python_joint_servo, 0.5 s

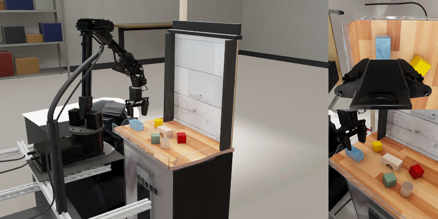R joints 28 9 30 2 54 -63, 249 126 66, -2 -2 -100, 100 -2 -2, 49. Camera -335 -896 445, 54 79 -30, 82 -57 0
arm.servo_j([0.495, 0.156, 0.515, 0.037, 0.943, -1.099])
arm.gripper.move(0.049)

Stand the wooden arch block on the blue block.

arm.servo_j([0.222, 0.157, 0.474, 0.020, 0.990, -1.381])
